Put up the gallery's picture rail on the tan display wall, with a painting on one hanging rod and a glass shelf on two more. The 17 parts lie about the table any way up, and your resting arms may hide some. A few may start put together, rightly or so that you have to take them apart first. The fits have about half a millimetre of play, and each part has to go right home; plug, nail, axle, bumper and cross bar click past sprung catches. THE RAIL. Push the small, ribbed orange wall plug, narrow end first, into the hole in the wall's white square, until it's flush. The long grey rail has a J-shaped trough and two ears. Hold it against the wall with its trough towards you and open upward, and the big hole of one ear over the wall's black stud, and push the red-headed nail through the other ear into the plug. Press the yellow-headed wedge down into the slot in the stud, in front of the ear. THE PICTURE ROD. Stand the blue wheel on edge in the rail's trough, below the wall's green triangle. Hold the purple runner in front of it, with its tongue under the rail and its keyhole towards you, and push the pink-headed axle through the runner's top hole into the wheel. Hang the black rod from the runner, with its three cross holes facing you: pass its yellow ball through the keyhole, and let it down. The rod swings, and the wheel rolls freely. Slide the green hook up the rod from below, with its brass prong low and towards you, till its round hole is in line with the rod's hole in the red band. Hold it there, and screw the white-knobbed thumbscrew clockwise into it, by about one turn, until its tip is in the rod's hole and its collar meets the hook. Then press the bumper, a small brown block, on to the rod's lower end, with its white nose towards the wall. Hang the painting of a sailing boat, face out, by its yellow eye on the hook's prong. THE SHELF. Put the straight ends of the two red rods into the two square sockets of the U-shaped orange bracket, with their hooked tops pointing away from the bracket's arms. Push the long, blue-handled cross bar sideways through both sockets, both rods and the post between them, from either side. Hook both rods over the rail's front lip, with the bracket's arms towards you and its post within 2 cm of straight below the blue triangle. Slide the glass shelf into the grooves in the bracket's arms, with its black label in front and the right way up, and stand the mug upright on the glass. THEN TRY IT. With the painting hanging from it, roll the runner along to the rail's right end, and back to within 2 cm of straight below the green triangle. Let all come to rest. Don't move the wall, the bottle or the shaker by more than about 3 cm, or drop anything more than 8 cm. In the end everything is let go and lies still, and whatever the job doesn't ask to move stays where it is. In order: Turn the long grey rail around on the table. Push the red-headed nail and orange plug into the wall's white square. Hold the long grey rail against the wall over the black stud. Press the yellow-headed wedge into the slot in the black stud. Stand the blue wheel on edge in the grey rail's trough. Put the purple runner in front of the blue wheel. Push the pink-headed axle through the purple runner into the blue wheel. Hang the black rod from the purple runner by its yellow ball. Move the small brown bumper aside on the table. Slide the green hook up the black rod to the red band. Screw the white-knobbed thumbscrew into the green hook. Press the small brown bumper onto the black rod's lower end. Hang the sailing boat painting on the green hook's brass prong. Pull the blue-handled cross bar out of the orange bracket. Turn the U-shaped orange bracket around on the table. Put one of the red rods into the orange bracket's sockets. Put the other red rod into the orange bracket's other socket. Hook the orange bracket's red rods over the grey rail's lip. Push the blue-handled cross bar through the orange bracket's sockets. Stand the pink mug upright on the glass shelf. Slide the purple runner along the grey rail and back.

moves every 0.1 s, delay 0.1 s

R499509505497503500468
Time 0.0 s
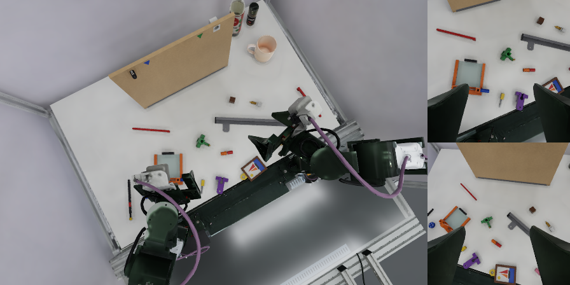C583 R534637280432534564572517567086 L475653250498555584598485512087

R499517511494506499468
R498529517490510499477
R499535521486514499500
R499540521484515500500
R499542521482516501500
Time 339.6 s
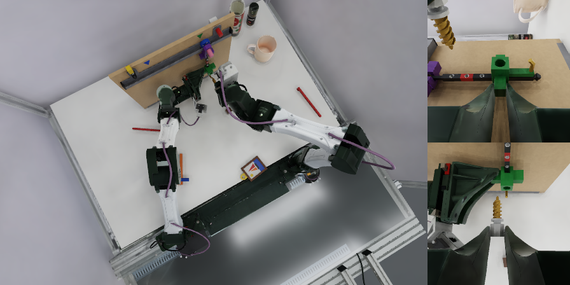C583 R507693329453545576586505551017 L496705348588500548499600502014

R500501516498501492490 L500485498
R501504509498500493490 L500486498
R502506504498500494490 L499492499
R501506503499500495490 L499493499
R501504504499500496490 L499494499
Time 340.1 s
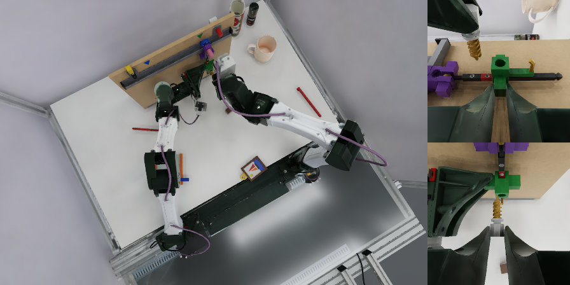C583 R506692333455547576587502550017 L496698348588500548499600501014

R500503504499500496490 L499493500
R500503504499500497490 L499494500
R500502503 L499492500
R501502502 L499491500
L499491500
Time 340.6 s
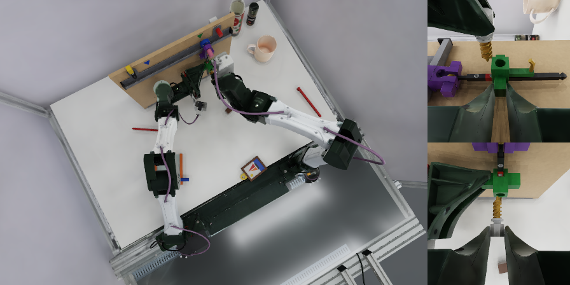C583 R506693334457549576587500550017 L496696348588501548499600499014

L499490500
L499490501
L499493501
L499494501
L499494501
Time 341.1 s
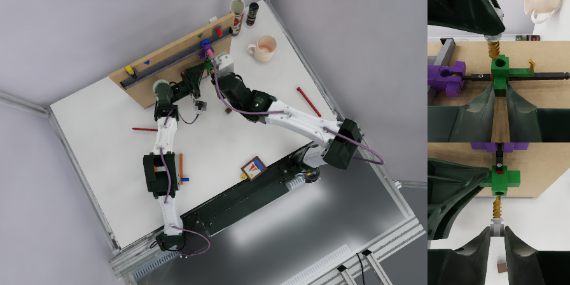C583 R506693334457549575587500550017 L496695347588501548499600498014

L499494501
L499494501
L499494501
L499494501
L499494501
L499496501
hold
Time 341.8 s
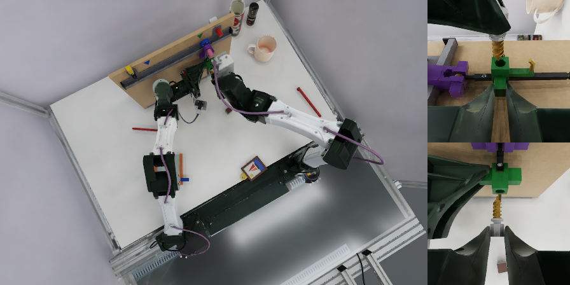C583 R506693334457549575587500550017 L496693348588501548499600500014

hold
L499502499
L499503499
L499502500
L499502500
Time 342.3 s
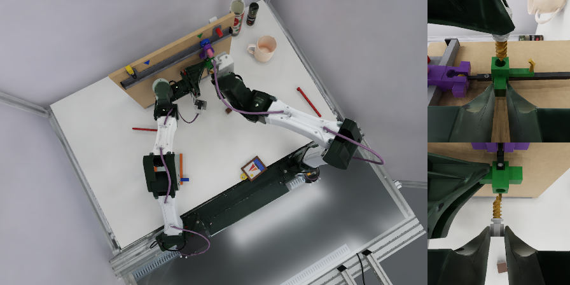C583 R506693334457549575587500550017 L496693348588501547499600500014

L499502500
L499502500
L499502500
L499502500
R500499503 L499502500
R499499505 L499502500
R499499508 L499502500
R498498509501501501490 L499502500
R498498506 L499502500
R498498503 L499502500
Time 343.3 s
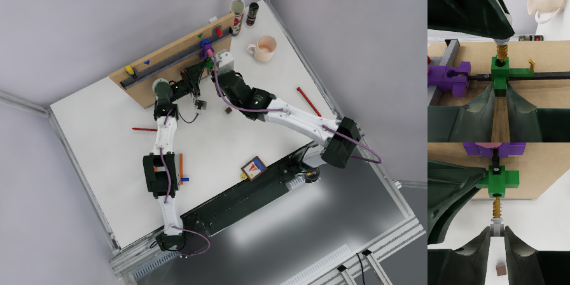C583 R506693336458549576587500549017 L496693348588501547499600500014

R499497501 L499502500
R499497500 L500502500
R499497500
R499498500
R500498500
L500502500
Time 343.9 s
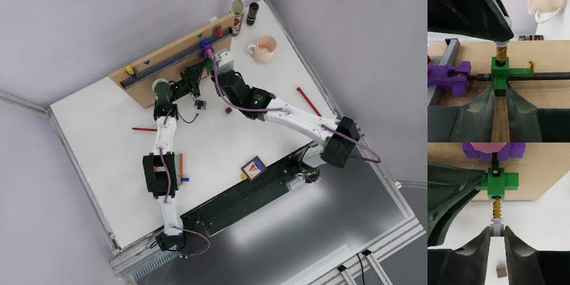C583 R506693337457549576587501549017 L496693348588501547499600500014

L500502500
hold
L500502500
L500502500
hold
R500499500 L500502500
hold
R499499500
R499499501
R499498502
R499499502
R498500502
R499502503
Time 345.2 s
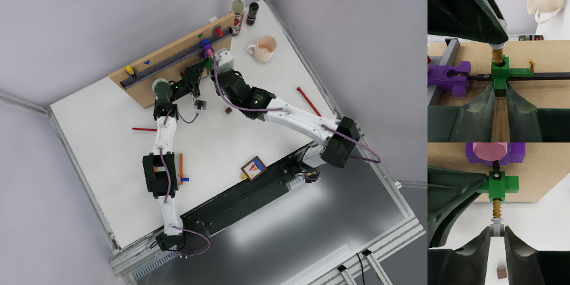C583 R506692337457548576587501549017 L496693348588501547499600500014

R498502504
R498503504
R498503505
R498503505
R498502505
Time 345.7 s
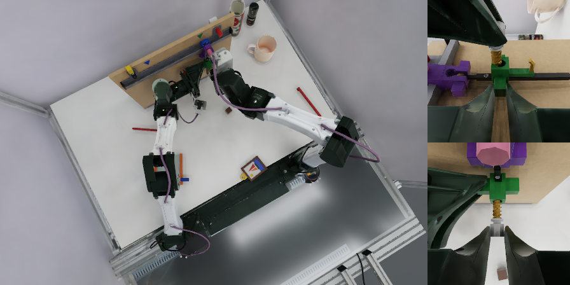C583 R505692337457548576587500549017 L495693348588501548499600500014

R499502504
R500503504 L502501499
R501503503 L503501499
R501503503 L503501499
R501503503 L503500499
R501503503 L503501499
R501502502 L503501498
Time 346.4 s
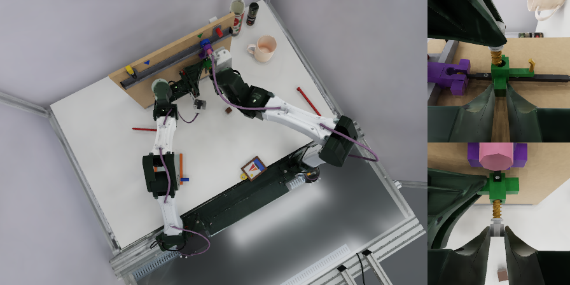C583 R504692338457548576587501549017 L495693348587501549499600500014

R501502502 L503501498
R501502502 L503501498
R501502502 L502500498
R502502501 L502500498
R502502501 L501501499
L501500499
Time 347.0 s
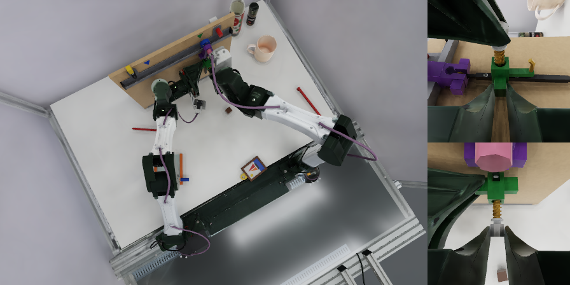C583 R504693338457549576587500549017 L495693348587501549499600500014

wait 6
R501500497500499500490
R501500494
R501501494
R501501494
R501500494
R501499494
R501499494
R500499495
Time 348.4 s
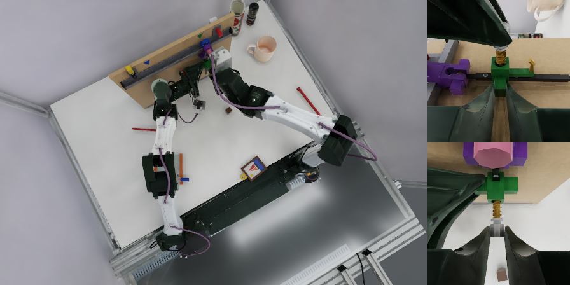C583 R505693338457549576587500549018 L495693348588501547499600500014

R500499496
R499499498 L499500502
L499500502
L499500502
L498500502
L499500502
L499500502
L499500502
L499500502
L499500502
L499500502
L499500502
L499500502
L499500502
L499500502
R499499499
hold
R499499498
R498499499
R498499499
R498499500
R498499501
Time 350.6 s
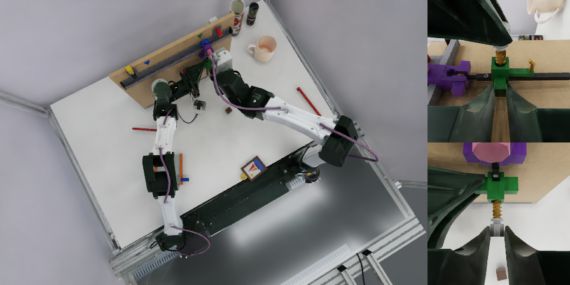C583 R505693338457549576587500549018 L495693348588501547499600500014

R497499502
R497499503
R497499503
R497499502
R497499503
R497499503
R497499502
R497500502
R497502501
R498503501
R498503500 L500502499
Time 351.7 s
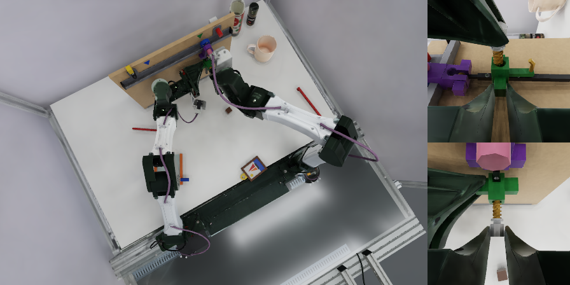C583 R504692338457548576587500549018 L495693348588501548499600501014

R498503499 L500502499
R498503499 L500502499
R499503499 L500502499
R499503499 L501502498
R500503500 L501502498
R500502500 L501502499
hold
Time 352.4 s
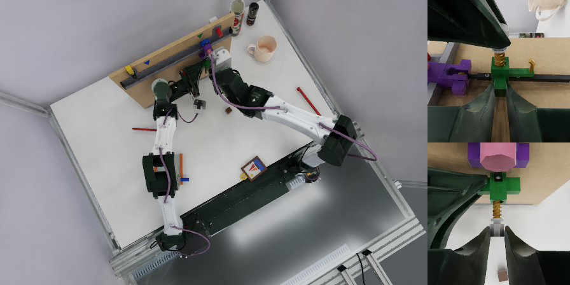C583 R504692338456549576587500550018 L495693348588501548499600501014

L501502499
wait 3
R501501500
R501501501
hold
hold
R501501502
R500501502
R500501502
R500501502
hold
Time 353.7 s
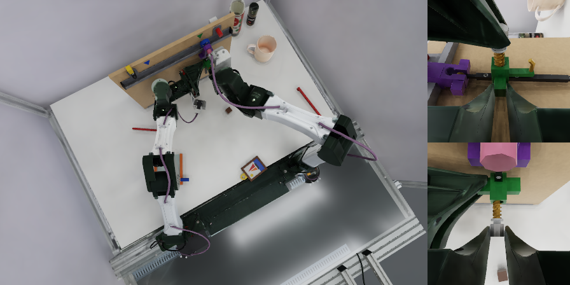C583 R504693338456549575587500550018 L495693348588501548499600500014

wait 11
R501499501
R501499500
R502499499
R502499499
R502499499
R502499499
R502499500
hold
R501499500
R501499501
R500499502
R500499502
R500499503
R499499504
R499499504
R499499504
R498499503
R498500502 L497501504498497499490
L496501505498497499490
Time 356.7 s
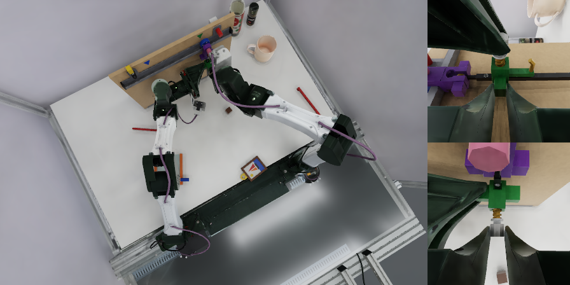C583 R504693339456548576587501550018 L496693347590500545499600501014

L496501505498497499490
L496501505499497500490
L497501504499497500490
L497501504
R501500498 L498500503
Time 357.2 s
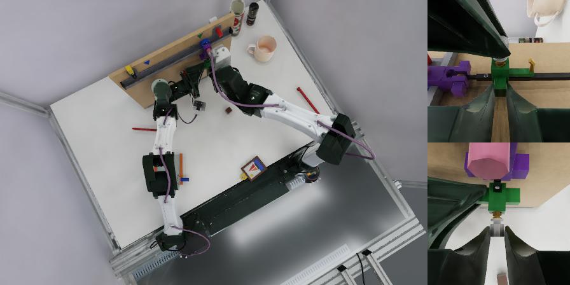C583 R503693340456548576587501550018 L496693347589500545499600500014

R501500497 L498501503
R501500497 L498500502
R501500498 L498500502
R501500498 L499500502
hold
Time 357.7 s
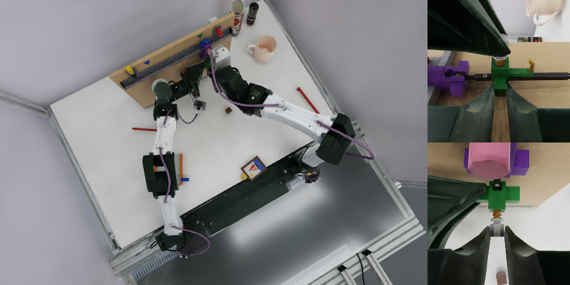C583 R504693340457549576587500550018 L496694347589501546499600499014

R500498499 L500498501
R500498500 L500498500
R500498500 L500497500
R500498500 L500497500
R499498501 L500497500
R499498503500501501490 L500497500
R498498504499502501490 L500498500
R497498505 L500498500
R496500504
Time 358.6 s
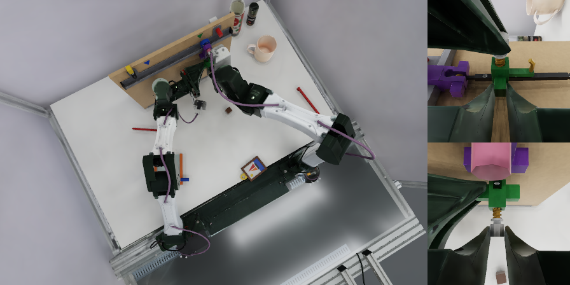C583 R504693340457550575587500549018 L496693348589501546499600499014

R496501503
R497502503 L501501499
R497502502 L501501498
R497502503 L501501498
R497502503
R497502502
R497502502
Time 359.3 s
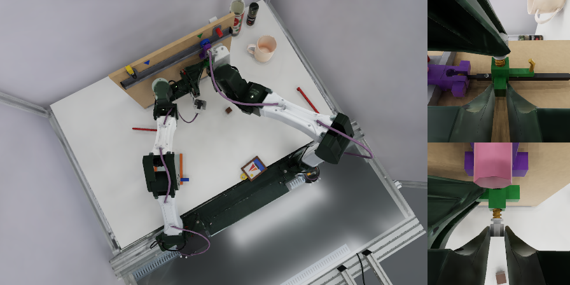C583 R504692341458550576587500549018 L496693348588501547499600500014

R498502501
R498502501
R499502500
hold
hold
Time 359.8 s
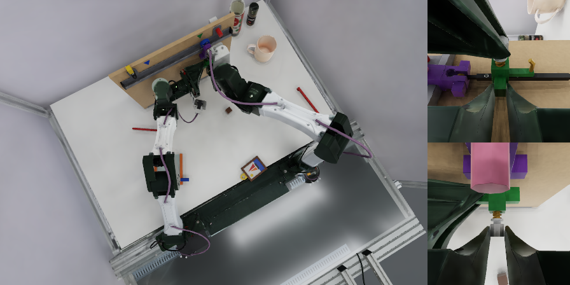C583 R503693341458550576588501548018 L496693348588501547499600499014

hold
hold
hold
hold
R499500499504500502490
R499500499508500504490
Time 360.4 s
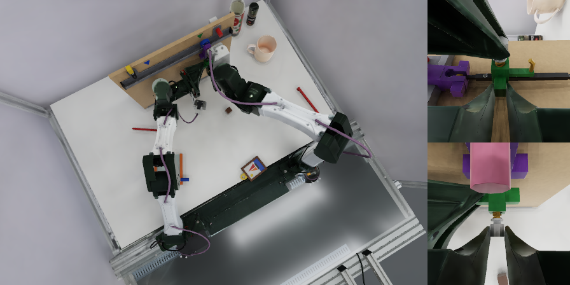C583 R503693341458550576588501548018 L496693348588501547499600500014

R499501499514500507490
R501497500518500509490 L502497499
R502496500521501509490 L502496499
R502495501523502509490 L502495499
R502495501524502509490 L502494499
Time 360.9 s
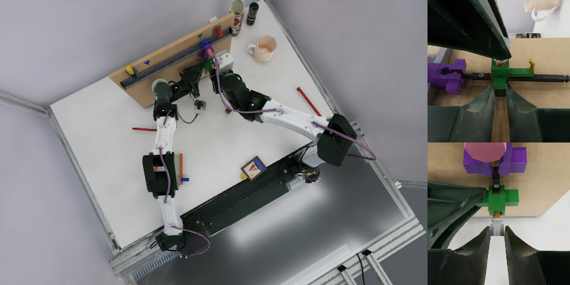C583 R502694341452530583587504549018 L495695348588502548498600499014

R502496502524502509490 L501494499
R502496502522502508490 L501494500
R502497502520502507490 L501495500
R502497502514502504490 L502495500
R503498502509502501490 L503495500
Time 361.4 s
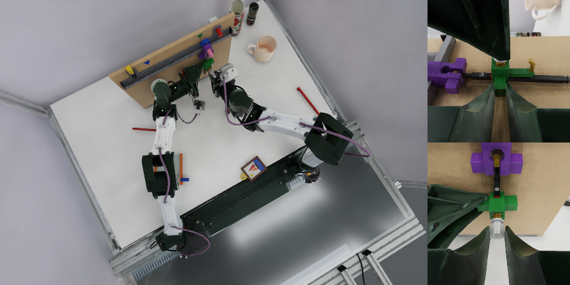C583 R502694341450506586587503550018 L494695348588502548499600499014

R503498502505502499490 L503495500
R502500501503502499490 L503496499
R502502500502501498490 L503498499
R502503500 L503500499
R502503500 L503500499
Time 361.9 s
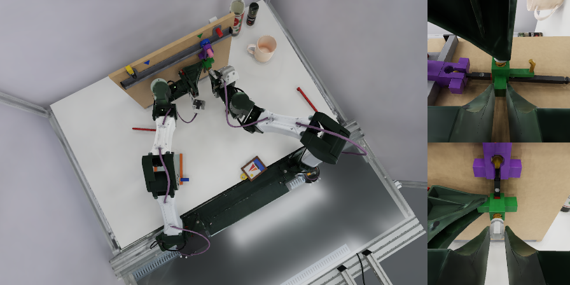C583 R502693342451500587587502549018 L494693348588501548499600500014

R502504500 L502500499
R502504500 L502501499
R502504500 L502501499
R502505500 L502501499
R501505500 L502501499
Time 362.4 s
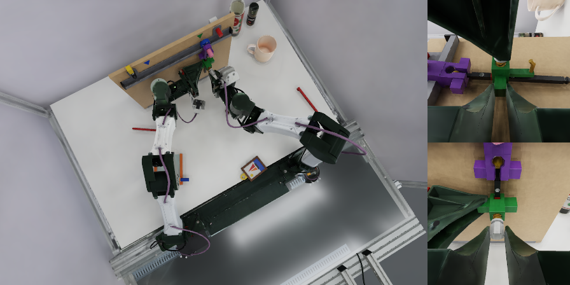C583 R502692342451499587587501549018 L494693348588501548499600500014

R501505500 L502501499
R501504500 L502501499
R501504500 L502501499
R501504500 L502501499
R501504500 L501501499
R501504500
R501504500 L501501499
R501504500
R501503502496501506490
R501502503492500513490
R501503503488500520490
R501502503486500525490
R501501503484499528490
R501500503484499529490 L501498500
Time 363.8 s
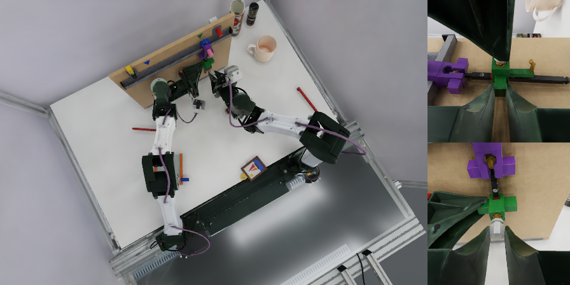C583 R502693342452499588587516548017 L494694348588501548499600498014

R501500503484499529490 L501498500
R502500504484499529490 L501498500
R501500503483498530490 L501498500
R501500503483498530490 L501498500
R501500503483498530490 L502498500
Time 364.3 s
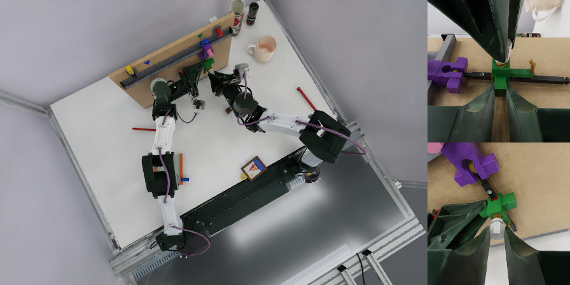C583 R502693342452498588575551542017 L494694348588502548499600498014

R501500503483499530490 L502497500
R501500503483499529490 L501498500
R501500503484499529490 L501497500
R500500503484498529490 L501498500
R500501503484498529490
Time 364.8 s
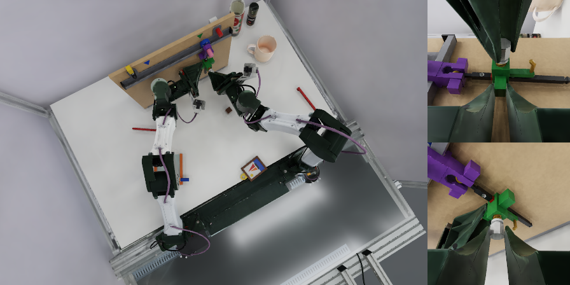C583 R502693342453499588557576531017 L494694348588501548499600498014

R500501503484498529490
R500501503484498529490
R500502503484499529490
R500502503484499529490
R500502503484499529490
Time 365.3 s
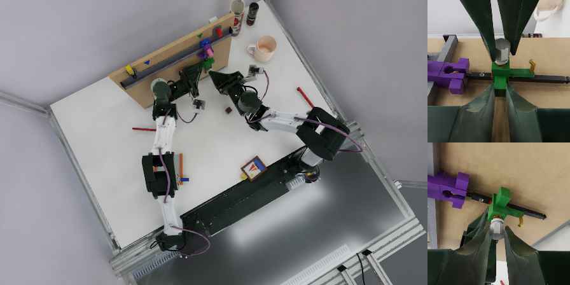C583 R502693342453498588527595516017 L494693348588501548499600499014

R499502502484498528490
R499503502484498528490
R500503502484498527490
R499503502484498528490
R498503501483498528490
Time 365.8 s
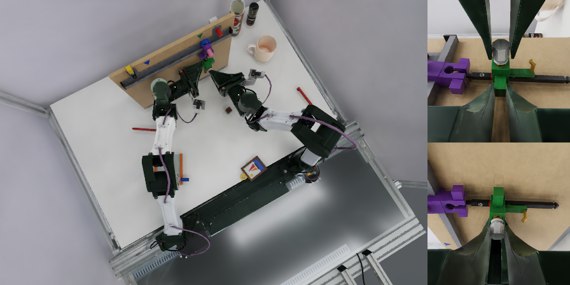C583 R502693342453498588500600502018 L494693348588501548499600499014

R498503501483498528490
R498503501484498528490
R499502501488498520517
R499502501492498513517
R499501501494499507516
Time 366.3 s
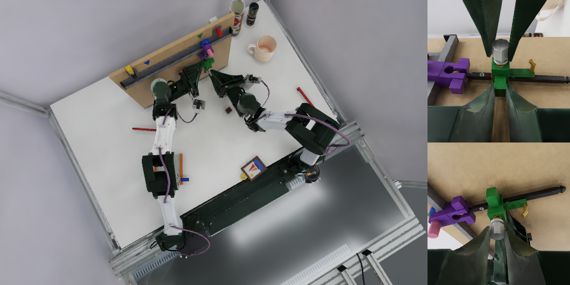C583 R502695343453499588471595486032 L497693347590500544499600501014

R499498500497499505500 L491502505498496499490
R498498499497498504500 L487503506498495499490
R498498499498498503500 L487503506498495499490
R498498499498498502500 L488503505498495499490
R498498500503499494500 L489503505498495499490
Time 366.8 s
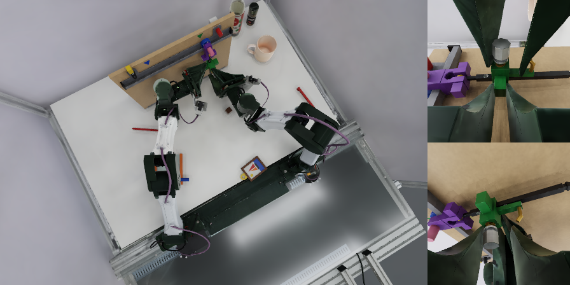C583 R502695343453499589467593483034 L498693347590500543499600501014

R499497501508499486500 L491503505498496500490
R500497501512500478500 L491503505498496500490
R500496501514500473500 L492503504498496500490
R499495500516499470500 L493502503498497500490
R498495499516499469500 L493502503499497500490
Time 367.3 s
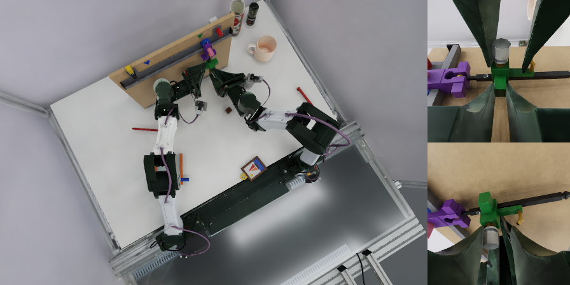C583 R503695343454499589481598491034 L498693347590500544499600501014

R497495498517499469500 L494502503
R496494497517498469500 L495501502
R496494497517498468500 L496501502
R496494497517498468500 L498501501
R496493497518498468500
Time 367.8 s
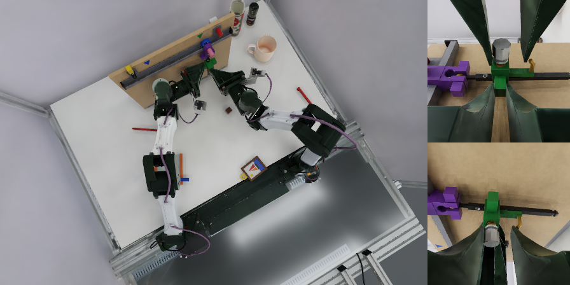C583 R503695344454500589513599507034 L496693347589501546499600499014

R496493497518498468500
R496493497518499468500
R496493497518499468500
R496494496517499468500 L502500498
R495493495517498468500 L502499498
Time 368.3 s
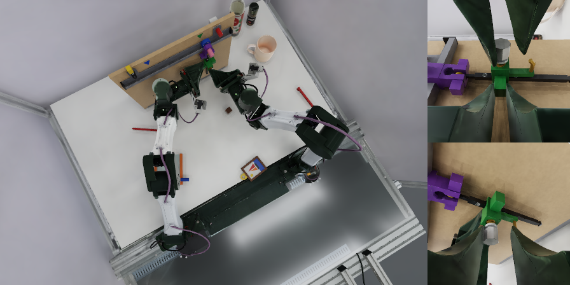C583 R503695344453500588546585525034 L496693348588501547499600499014

R496493495517499468500 L502499498
R496492496518499469500 L502499498
R497491497518500469500 L502498498
R498489498518500470500 L502498498
R499488498519501470500 L501498499
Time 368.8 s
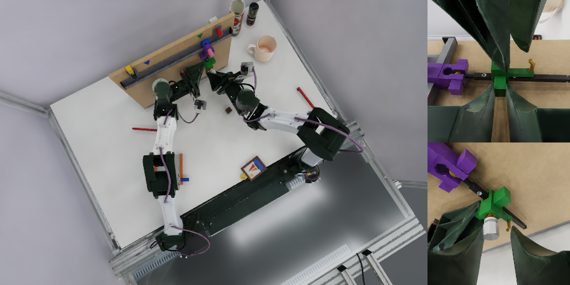C583 R502697343451502587569563537034 L496694348588501547499600499014

R499485499519501471500 L501499499
R499483499520501472500
R499481500520501473500
R498478500520500474500
R496478499520500474500
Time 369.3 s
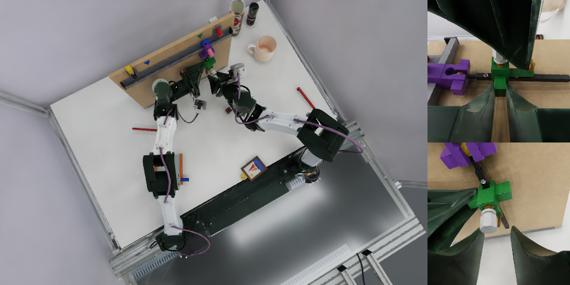C583 R503699343451505587585525546034 L496693348588501547499600500014

R495478499520500475500
R495478499520500475500
R496480499520500474500
R496482500520500474500
R495485500519500474500
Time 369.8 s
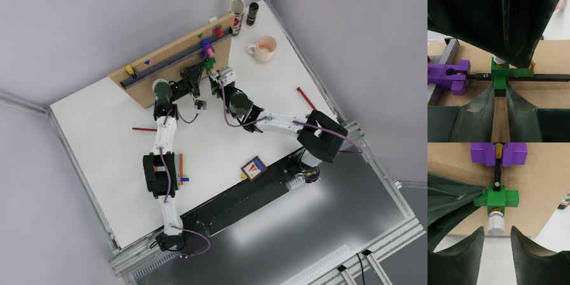C583 R503697343451504587587488549034 L496693348588501547499600500014

R495486500519500474500
R495486500515500481500
R495485500511500489500
R495483500508501495500
R494483499506501499500
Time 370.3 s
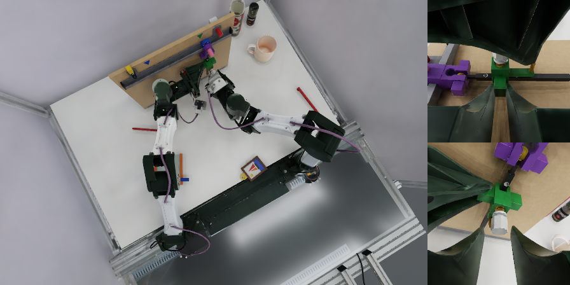C583 R503697343451505587580463547034 L496693348588501547499600500014

R494484499505500501500
R493485499505500501500
R494486499504500502500
R496489499503500502500
R498492500502500503500
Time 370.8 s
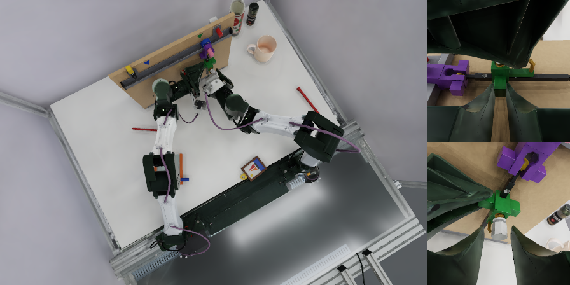C583 R502695343452502588580460545034 L496693348588501547499600500014

R500494500
R500496501
R500497501
hold
hold
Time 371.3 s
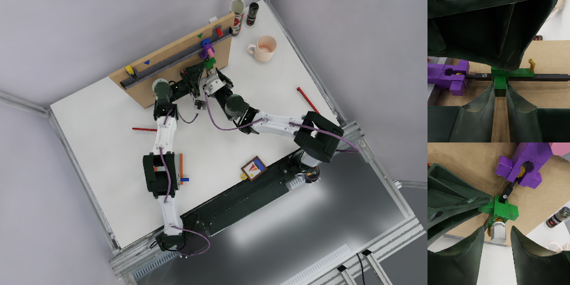C583 R502693343452500588581461544034 L496693348588501547499600500014

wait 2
R501501500502500495500
R501502500504500491500
R502502499505501487500
R501502499506501485500
R501503498505501488466
R500504498503500491466
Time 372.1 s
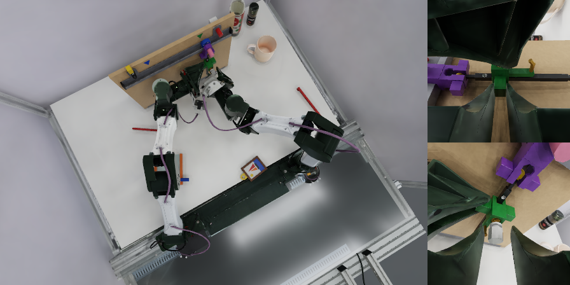C583 R502692343452500588577452542028 L496693348588501547499600500014

R500505499501500494479
R500504499500500496483
R500504499500500497483
R500504499500500497483
R501504501496500504490
